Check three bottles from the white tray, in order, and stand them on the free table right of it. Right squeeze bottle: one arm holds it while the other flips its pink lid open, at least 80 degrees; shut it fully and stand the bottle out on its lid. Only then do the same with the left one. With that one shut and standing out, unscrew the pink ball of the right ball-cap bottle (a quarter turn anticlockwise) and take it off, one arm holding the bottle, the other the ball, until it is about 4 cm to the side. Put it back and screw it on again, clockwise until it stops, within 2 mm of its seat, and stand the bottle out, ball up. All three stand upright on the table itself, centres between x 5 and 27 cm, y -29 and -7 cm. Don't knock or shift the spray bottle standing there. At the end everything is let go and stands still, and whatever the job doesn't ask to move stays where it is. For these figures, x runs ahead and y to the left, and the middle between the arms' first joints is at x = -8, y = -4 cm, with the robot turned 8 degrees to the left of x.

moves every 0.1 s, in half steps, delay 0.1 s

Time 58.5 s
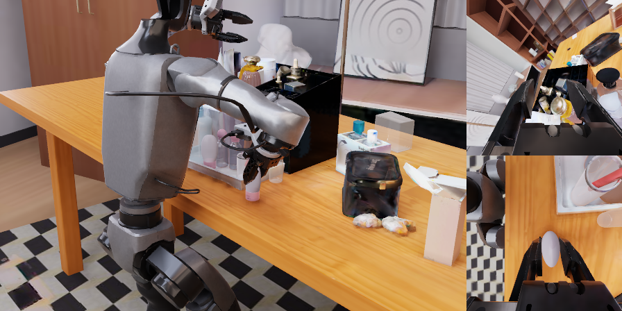C519 R509615541466588533574503567026e524562482 L509541605598517486478569431050e433565607

R504500501 L501504517499492502500
L500506519499492502500
L498506518499492502500
L499506516497492501500
L499506516497494501500
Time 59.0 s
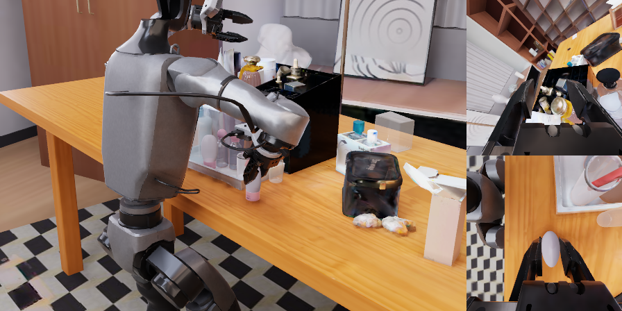C519 R510615541467588533574503567026e524562482 L509541605598517486478569431050e433565607

L499504516499494502500
L501504517499494502500
L501504517499492502500
L501504517499492502500
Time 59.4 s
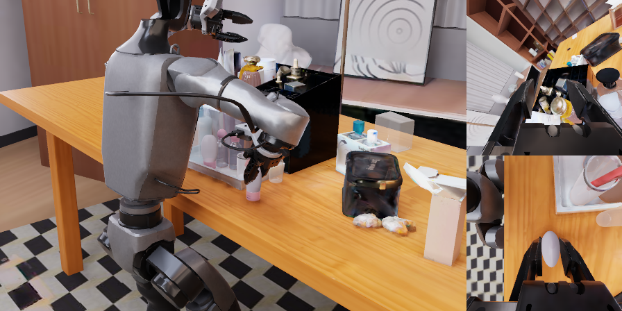C519 R510615541467588533575503567026e524562482 L509541605598517486478569431050e433565607

L501504517499492502500
L500504519499492502500
L498504518499492502500
R500500500498500499518 L498504518499492502500
